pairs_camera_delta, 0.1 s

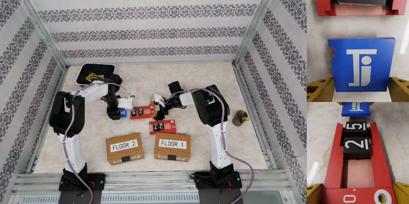R -9 49 1023, -86 33 38, -8 -83 56, 70. L -197 57 1009, 9 55 83, 7 83 -56, 56. Camera 893, -3 -56 -83

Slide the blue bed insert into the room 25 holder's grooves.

R: position x=+0 y=+2 z=+1 rotation rx=-0.3 ry=+0.2 rz=-0.4 grip=-11 | L: position x=+5 y=+1 z=+2 rotation rx=+0.0 ry=-0.2 rz=+0.1 grip=-7
